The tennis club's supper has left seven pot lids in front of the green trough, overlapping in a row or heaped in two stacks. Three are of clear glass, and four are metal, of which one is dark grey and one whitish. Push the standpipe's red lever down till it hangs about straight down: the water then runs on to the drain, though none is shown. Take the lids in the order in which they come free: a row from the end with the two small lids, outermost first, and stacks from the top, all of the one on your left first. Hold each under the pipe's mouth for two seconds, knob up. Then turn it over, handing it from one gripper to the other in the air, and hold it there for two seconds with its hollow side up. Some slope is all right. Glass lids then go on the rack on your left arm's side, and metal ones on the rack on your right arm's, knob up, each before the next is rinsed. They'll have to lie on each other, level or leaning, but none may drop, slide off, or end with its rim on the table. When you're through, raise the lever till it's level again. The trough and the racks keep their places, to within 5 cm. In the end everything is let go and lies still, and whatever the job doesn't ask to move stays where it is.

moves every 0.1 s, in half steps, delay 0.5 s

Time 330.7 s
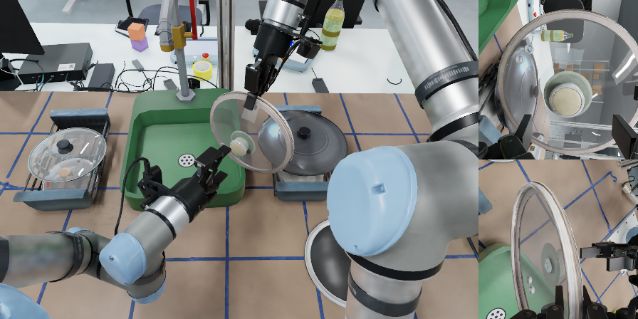C552 R511625380471584455456446428016 L498644358552518584509402515075

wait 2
L508508512504502498500
L516512526508502494500
L532518548514502490500
L543522568518502488500
L547520572514502490500
L545516572510502494500
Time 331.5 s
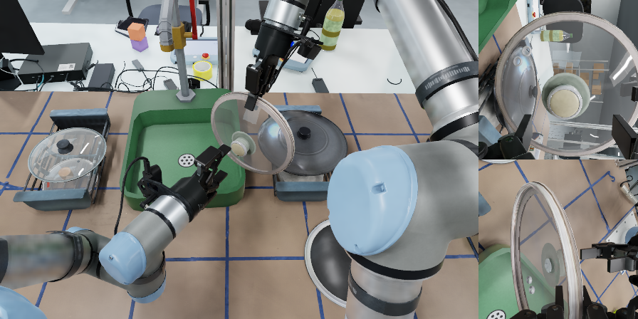C552 R511625379471584454455445429016 L498644359552517584509402515075

L534512552506502496460
L520506532502500498460
L510502518502500498460
L504500508
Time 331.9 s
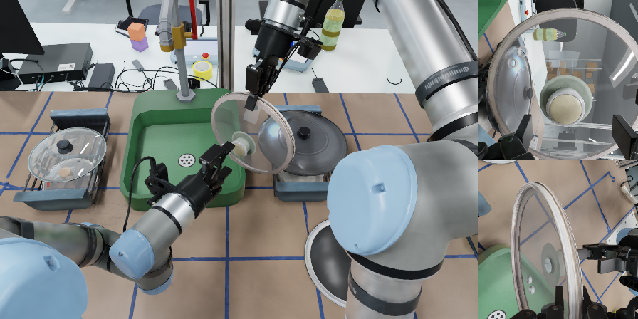C552 R511625380471584454455446429016 L501646364553512584507401510075

L502500504500500500460
L500500502500500500460
L500498500500500500460
L500498500500500500460
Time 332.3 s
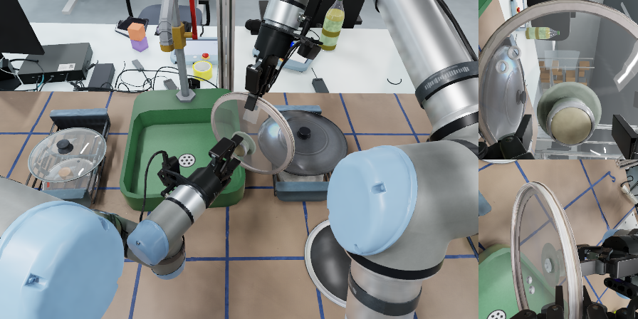C552 R511625380471584454455446429016 L505647370554508584505400506069

R500500500498500500530 L500498500500500500460
R500500500498500500530
R500500500498500500530
R500500500500500500530
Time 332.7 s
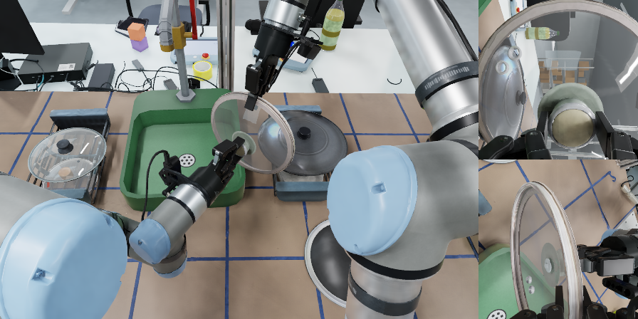C552 R511625380471584454455446429016 L506648371553508584504400506046

R510486504500500500521
R522472508500500500507
R554440516502498500523 L482500504496500502490
R584416523502496500523 L466504508492500506490
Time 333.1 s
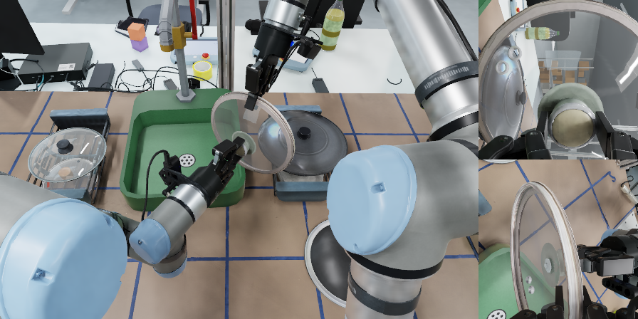C552 R511625380471584454455445429021 L506648371553508584504400506046

R606460495510480500523 L420512519480502514490
R618514463518464502523 L380522529470502522490
R627574431524448502510 L342528539460502530490
R631614409530438502500 L318534543452504534490
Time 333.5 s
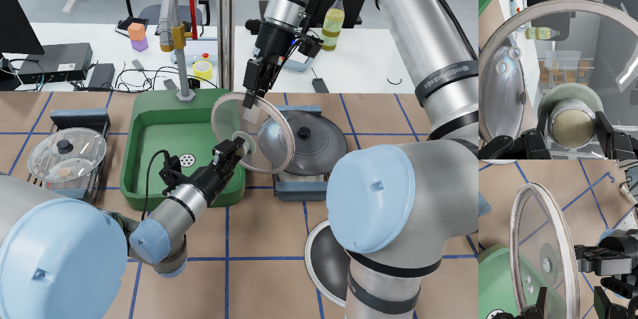C552 R512623380471584454456445429046 L506648371553508584504400506046

R633640395532432502500 L308534544450504534490
R633652387534430502500 L304534542448504534490
R633660383536430502500 L304534540450504534490
R633662383536428502500 L306534538450502534490
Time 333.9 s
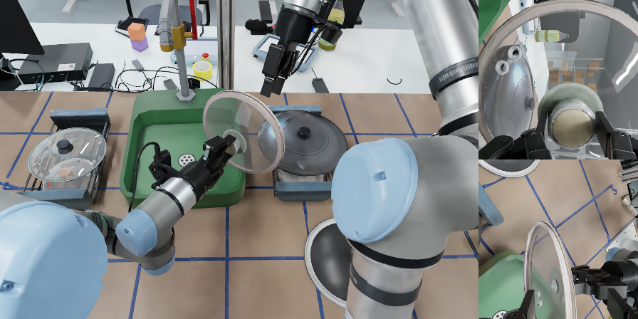C552 R523618380474585455461448424070 L498649374553516583510401513046

R633664383536428502500 L300532540450502534490
R633664383536428502500 L296532542448504536490
R633664383536428500500 L288532544446504538490
R633664383536428500500 L282534546444504538490
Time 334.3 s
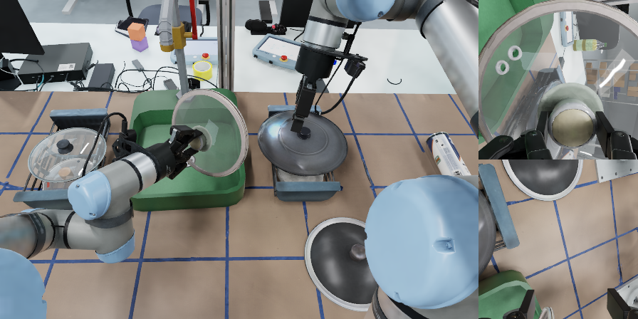C552 R538633369484590460484458411070 L475653380550541577524409533046

R631664383536428500500 L276534546442504540490
R631664383534428500500 L274534546442504540490
R625658389534430500500 L272536546440504540490
R621652393532432500500 L270536546440504540490
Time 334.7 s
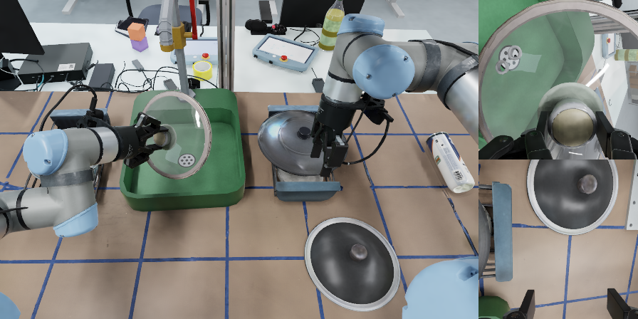C552 R554653355493596471513472405070 L451657386543563565537422551046

R599626411526444500500 L270536548440504542490
R579602427522456500500 L270536548440504542490
R552568450514470500500 L274538548442504540490
R530542470510482500500 L278538546442504540490
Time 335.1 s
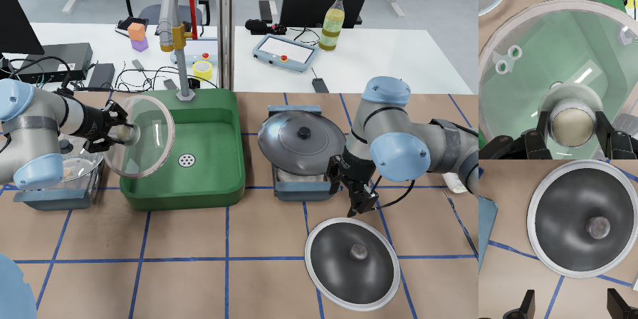C552 R570672342499599485542487410070 L425662392531582547549443566046

R516522484506490500500 L318558539454504532490
R508510492 L356576529462502526490
R504504496 L406584519476502516490
R502502498 L444584512486502510490
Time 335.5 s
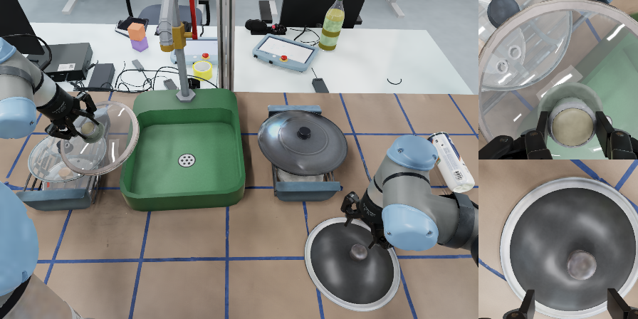C552 R583688331501600497562497422070 L397666398516596525558471576046

L470570506492500506490
L484556504
L492538500
L496524498
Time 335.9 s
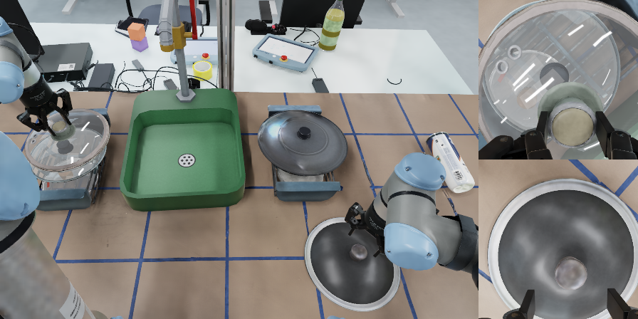C552 R585692328501600500567499426070 L375672403502600504561495579046

L498514498
L500510498
L500506498
L500506500
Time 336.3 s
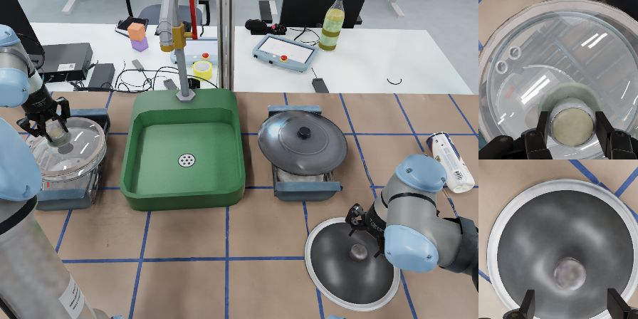C552 R586692328501600500567500426070 L370680404499600500562501579046

L500504500
hold
hold
hold
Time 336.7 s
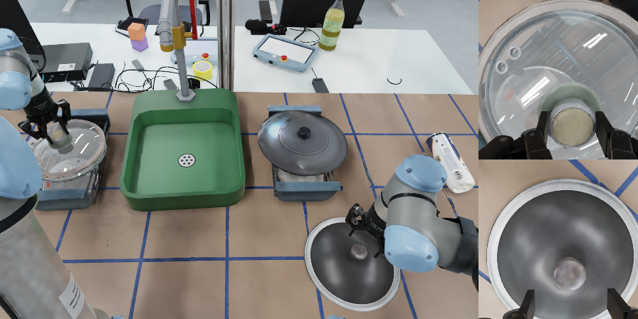C552 R586692328501600500567500426070 L369682404499600500561501579046

hold
hold
R504516498 L500498500500500500529
R506530498502500502500 L500498500500500500529
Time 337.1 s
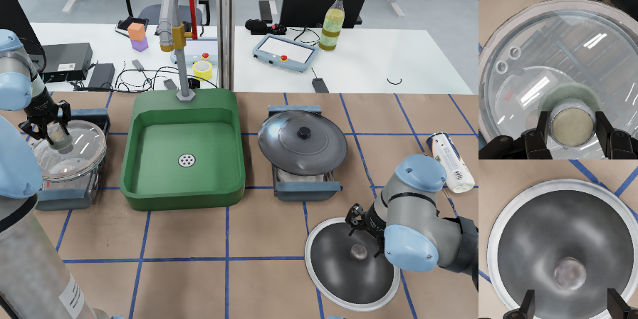C552 R586692328501600500567500426070 L369683404499600499561501579046

R508556498504500504500 L500498500500500500529
R510578498504502506500 L500498500500500500529
R508582500504502506500 L500484500500500500525
R504580500 L500468500500500500510
R502560500502500502460 L500436500
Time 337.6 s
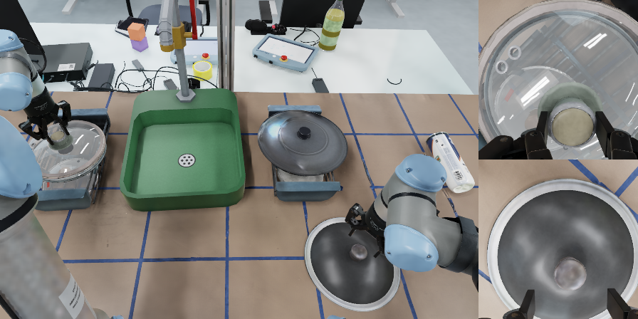C552 R586692328501600500567500426070 L369683404499600499561501579046

R500540498500500500460 L500406500
R500520498500500500460 L500402500
R500508498 L500408500
R500502498500500500460 L500434498
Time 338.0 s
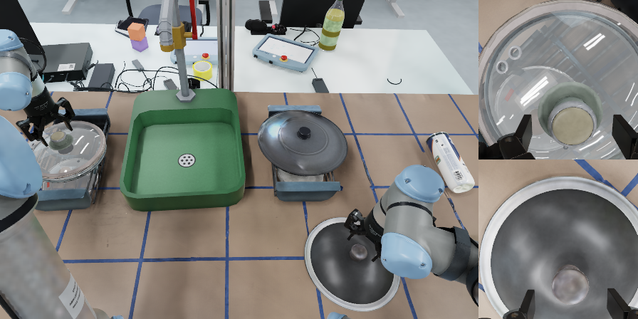C552 R587700328499600502567502426070 L369682404499600499561501579075

R500500498500500500460 L500456498
R500500498500500500460 L500476498
R500500498500500500460 L500488500
L500494500
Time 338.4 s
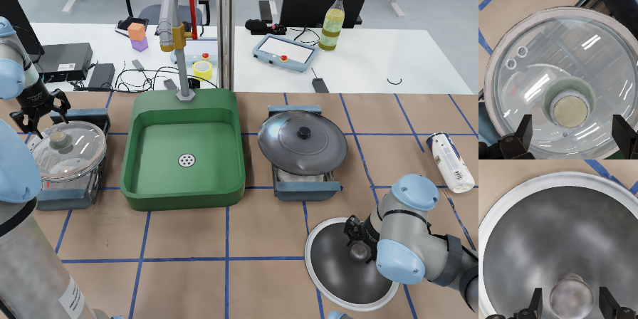C552 R587705328498600502567503426049 L369673404499600499561501579075

hold
hold
hold
hold
